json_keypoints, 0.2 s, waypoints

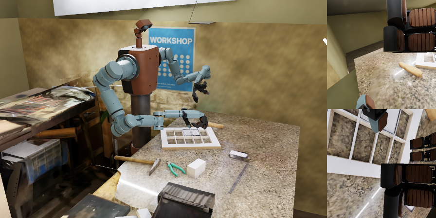R 418 -59 105, 0 -1 -100, -98 -19 0, 66, tips -74 -66 113, -89 -143 119, -66 -155 116, -14 -82 62, 5 -92 53. L 355 425 181, 93 1 -37, 0 -100 -3, 147, tips -81 47 121, -118 210 87, -92 222 82, -12 82 61, 8 92 53. Base. Camera 863 -1699 843, -35 87 -34, 93 38 0
{"right": {"points": [416.9, -58.2, 225.4, 459.6, -50.8, 105.6, 375.4, -67.1, 105.3], "thumb": [-74.2, -66.3, 113.5], "index": [-89.3, -143.0, 118.9], "middle": [-66.0, -154.9, 116.0], "ring": [-14.1, -81.6, 61.8], "little": [5.5, -92.1, 53.1]}, "left": {"points": [243.5, 423.8, 225.4, 354.5, 341.5, 178.1, 355.2, 508.1, 183.4], "thumb": [-81.0, 46.9, 120.7], "index": [-118.1, 210.3, 86.7], "middle": [-92.4, 222.3, 82.1], "ring": [-12.1, 82.4, 61.0], "little": [8.3, 91.6, 52.8]}, "base": [0.0, 0.0, 0.000]}

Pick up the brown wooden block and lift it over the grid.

{"right": {"points": [416.0, -58.5, 226.3, 460.1, -49.7, 106.7, 373.7, -66.4, 106.0], "thumb": [-73.9, -66.7, 113.1], "index": [-88.8, -142.0, 118.9], "middle": [-65.5, -153.9, 116.1], "ring": [-14.1, -81.5, 61.6], "little": [5.4, -92.0, 52.8]}, "left": {"points": [243.3, 423.9, 225.3, 354.3, 341.5, 178.0, 355.0, 508.2, 183.2], "thumb": [-80.8, 46.9, 120.7], "little": [8.3, 91.6, 52.9]}, "base": [5.8, -19.6, 0.000]}
